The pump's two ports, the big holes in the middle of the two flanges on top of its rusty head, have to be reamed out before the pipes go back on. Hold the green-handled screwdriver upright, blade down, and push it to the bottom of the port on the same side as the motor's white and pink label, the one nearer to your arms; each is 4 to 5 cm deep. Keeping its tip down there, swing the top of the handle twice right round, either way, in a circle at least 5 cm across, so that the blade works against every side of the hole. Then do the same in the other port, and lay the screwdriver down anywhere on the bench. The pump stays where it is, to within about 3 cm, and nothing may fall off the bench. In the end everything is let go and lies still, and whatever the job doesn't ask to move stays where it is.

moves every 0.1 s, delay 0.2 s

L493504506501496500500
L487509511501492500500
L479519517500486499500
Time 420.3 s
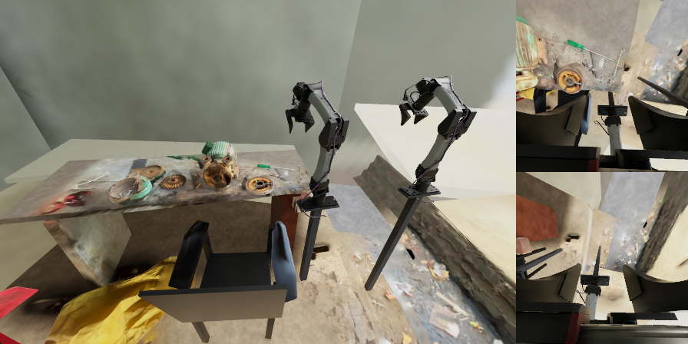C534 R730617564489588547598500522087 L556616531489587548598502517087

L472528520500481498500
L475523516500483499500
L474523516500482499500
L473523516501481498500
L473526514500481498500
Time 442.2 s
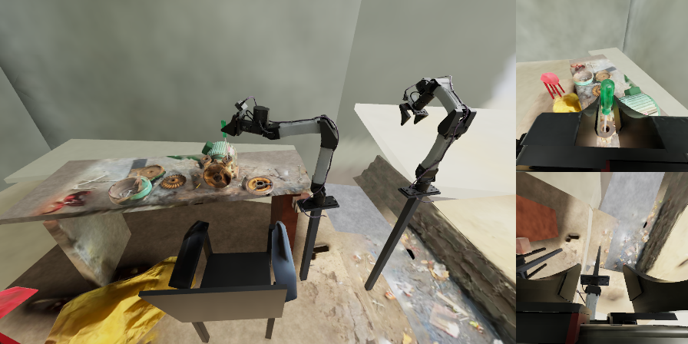C534 R730617564489588547598500522087 L457599501405490529529502596023

L505503493505496503490
L506503493505496503490
L505501493504496503490
L505502494504497502490
L505503494503497502490
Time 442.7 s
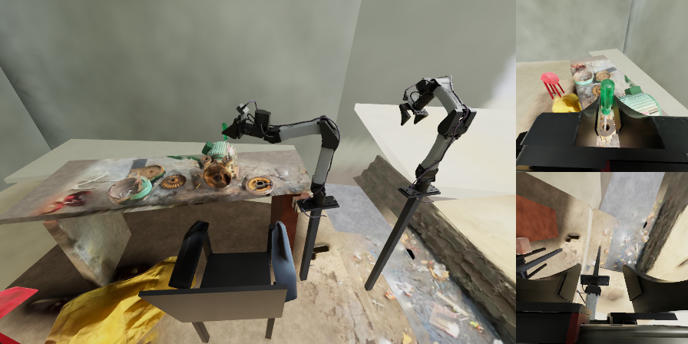C534 R730617564489588547598500522087 L458602500405488528528501596023

L505506494503497501490
L504506494503497501490
L504508494503497500490
L504510494503497499490
L504511494502497499490
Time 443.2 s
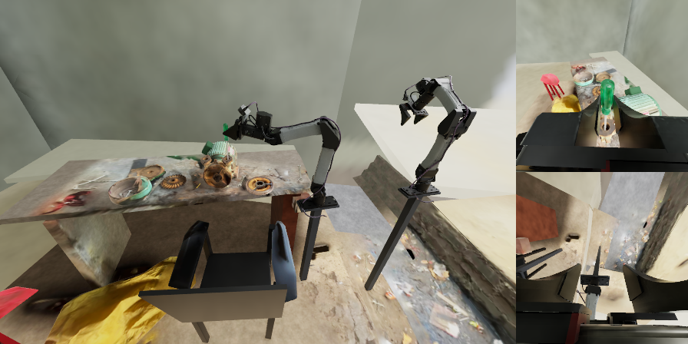C534 R730617564489588547598500522087 L459603500405485528528500596023

L504514494502497498490
L504517494502497498490
L504519495502497498490
L503521495501497497490
L503524495501497496490
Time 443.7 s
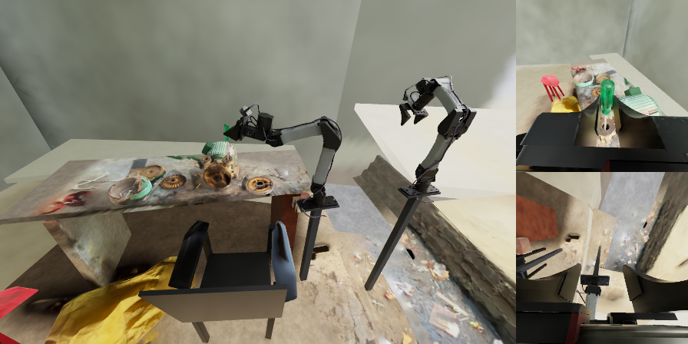C534 R730617564489588547598500522087 L460603500405482527528500596023

L500500500500500500490
L500500500
hold
hold
L500508500497498498490
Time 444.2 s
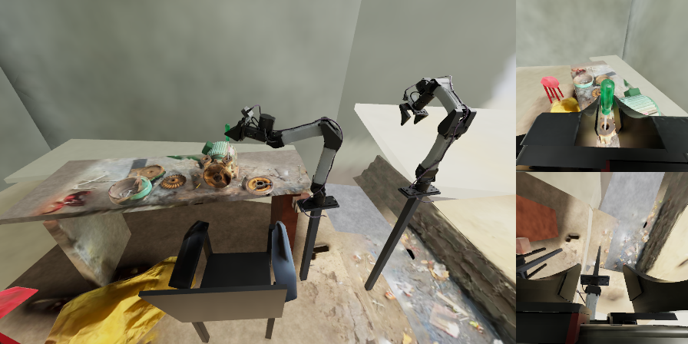C534 R730617564489588547598500522087 L461603499406480527528500596023

L502516502494496497490
L507523505490495498490
L511529507487494498490
L507540513482495492490
L499551518479495484490
L496550514482496483490
L487554515484497475490
L480557517487498468490
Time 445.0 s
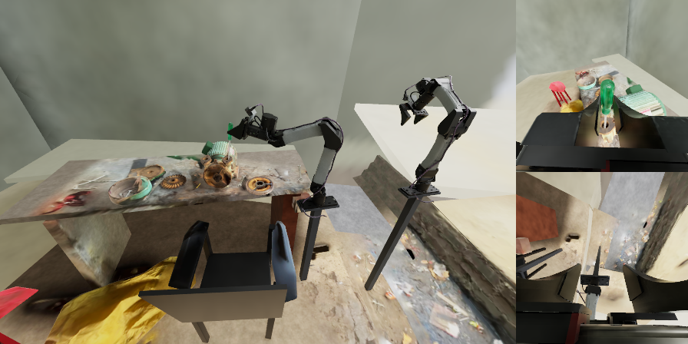C534 R730617564489588547598500522087 L464604505406481528526513596023

L471552512494500465490
L470548505501501465490
L472540494510501470490
L474533486517500475490
L484521480521501486490
